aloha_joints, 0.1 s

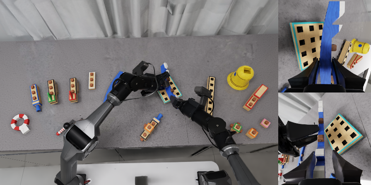R joints 10 66 -37 74 25 -30, 320 -154 109, 71 49 -51, -1 -71 -70, 32. L joints -38 118 -113 -25 50 -51, 391 -119 104, 28 -65 -70, 25 -66 71, 23. Camera -6 -8 888, 42 1 -91, -2 -100 -2
[-0.668, 2.056, -1.966, -0.441, 0.867, -0.895, 0.23, 0.168, 1.146, -0.649, 1.300, 0.428, -0.526, 0.33]

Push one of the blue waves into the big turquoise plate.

[-0.668, 2.056, -1.966, -0.441, 0.867, -0.895, 0.00, 0.189, 1.152, -0.655, 1.318, 0.404, -0.572, 0.32]
